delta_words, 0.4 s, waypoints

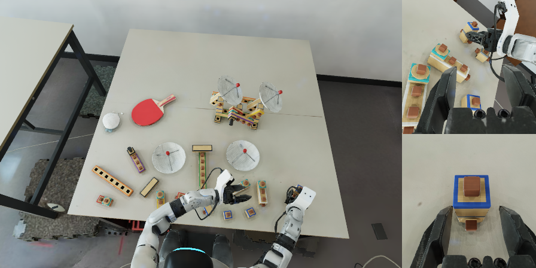R 436 1009 243, 45 55 70, 84 1 -54, 51. L 187 907 225, 96 22 17, 27 -56 -79, 51. Camera 1050, 1 88 47, 100 -1 0

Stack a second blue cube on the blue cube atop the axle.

R left 77 up 61 near 37 tipaway 6 ccw 9 tipright 1 open 1 L right 0 open 1
